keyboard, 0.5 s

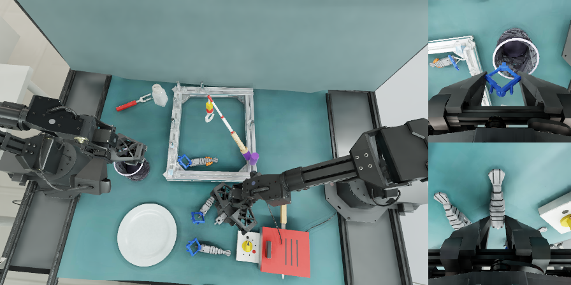R 35 784 55, -25 94 -21, 63 -1 -78, 19. L -239 636 201, 6 100 2, -99 6 15, 46. Camera 802, 1 93 36, 100 -1 0

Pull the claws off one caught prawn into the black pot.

R> r1 s1 z16 L> a7 f17 w4 q1 j1 x11
